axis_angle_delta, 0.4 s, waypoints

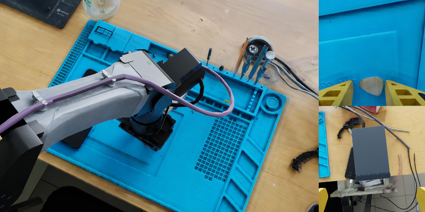R 274 -296 311, 47 1 -88, 0 -100 -1, 93. L 337 141 17, -5 3 -100, -6 -100 -3, 30. Camera 161 -13 783, 29 20 -94, 51 -86 -2

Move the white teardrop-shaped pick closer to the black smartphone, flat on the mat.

right position: 0.0 0.0 0.0
left position: 1.1 0.0 5.4; rotation: -0.53 -0.80 0.28 3.0; gripper: 4.2
